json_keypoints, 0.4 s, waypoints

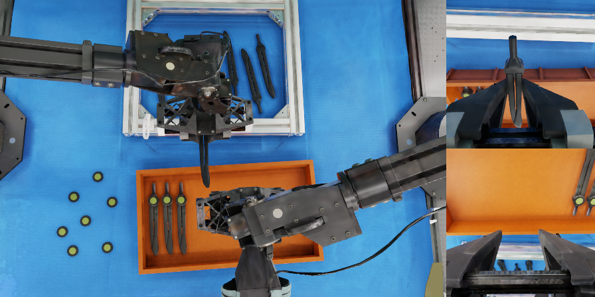R -130 -45 131, 12 1 -99, -7 100 0, 42. L -4 21 98, -15 1 -99, 6 -100 -2, 12. Camera -162 16 787, 19 -4 -98, 1 -100 4
{"right": {"points": [-143.6, -45.7, 250.2, -127.4, -75.9, 131.1, -131.7, -14.0, 130.9]}, "left": {"points": [13.7, 19.1, 216.6, -3.4, 4.7, 97.6, -5.3, 36.8, 98.4]}}

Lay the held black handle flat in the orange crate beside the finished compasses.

{"right": {"points": [-135.9, -17.1, 248.7, -118.8, -48.1, 130.0, -122.9, 12.8, 129.2]}, "left": {"points": [-15.9, 11.2, 225.6, -33.2, -0.4, 107.0, -34.6, 19.6, 107.0]}}
